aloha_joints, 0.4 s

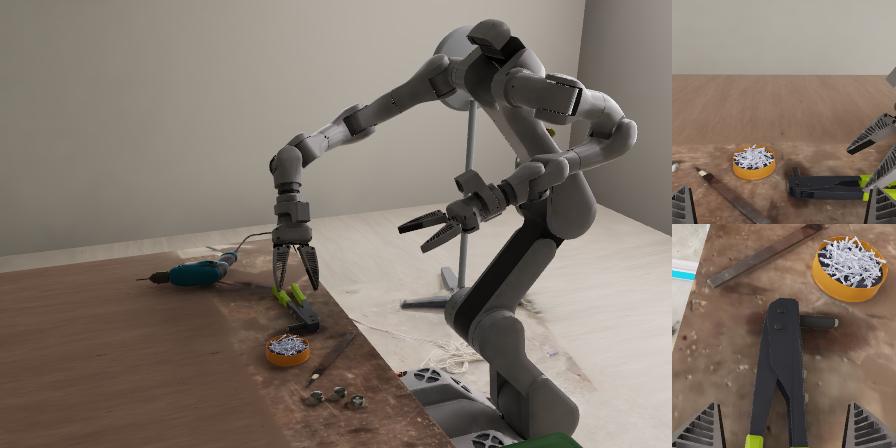R joints 7 -22 -67 -72 9 -29 56, 587 95 66, 10 57 -82, 99 3 14, 88. L joints 126 -16 -6 -164 5 16 -19, 345 252 222, 94 -2 -34, -2 -100 0, 119. Camera 1059 1691 840, -32 -88 -34, -94 34 0
[2.202, -0.284, -0.099, -2.864, 0.083, 0.274, -0.336, 0.99, 0.129, -0.391, -1.174, -1.262, 0.165, -0.510, 0.986, 0.73]

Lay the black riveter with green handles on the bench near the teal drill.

[2.202, -0.284, -0.099, -2.864, 0.083, 0.274, -0.336, 0.99, 0.130, -0.388, -1.179, -1.261, 0.163, -0.502, 0.986, 0.73]
